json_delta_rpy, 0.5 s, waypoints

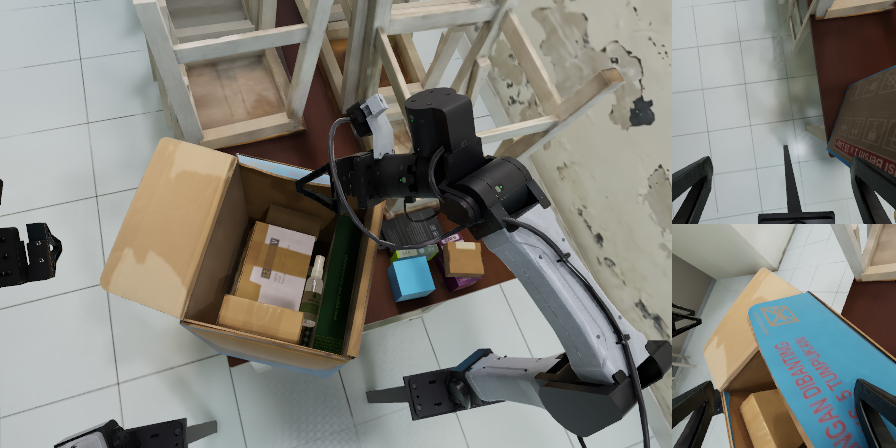R 311 -66 530, 36 77 -53, 46 -64 -61, 98. L 275 349 493, 45 -2 -89, -1 -100 2, 98. Camera 30 25 1062, 36 -16 -92, -18 -98 11

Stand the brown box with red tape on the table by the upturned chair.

{"right": {"position": {"x": -44.8, "y": -0.3, "z": -54.9}, "rotation": {"roll": -17.0, "pitch": -11.4, "yaw": 10.5}}, "left": {"position": {"x": -0.1, "y": -0.1, "z": 0.1}}}
